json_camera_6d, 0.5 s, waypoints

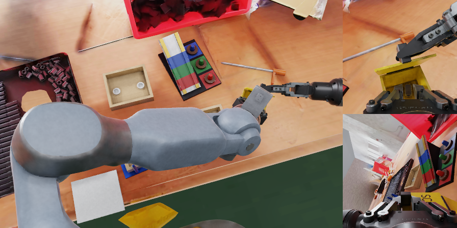R 247 -70 785, -99 -7 16, 16 -7 98, 18. L 246 -30 857, 38 -22 90, 80 56 -21, 19. Camera 837, 0 -35 -94
{"right": {"position": [0.247, -0.070, 0.785], "rotation": [0.054, -0.996, -0.075, 0.160, -0.066, 0.985], "gripper": 0.018}, "left": {"position": [0.246, -0.030, 0.857], "rotation": [0.461, -0.796, -0.392, 0.800, 0.564, -0.205], "gripper": 0.019}}

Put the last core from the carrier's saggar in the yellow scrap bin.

{"right": {"position": [0.248, -0.070, 0.785], "rotation": [0.054, -0.996, -0.077, 0.161, -0.067, 0.985], "gripper": 0.000}, "left": {"position": [0.174, 0.000, 0.773], "rotation": [0.443, -0.825, -0.350, 0.821, 0.530, -0.211], "gripper": 0.019}}
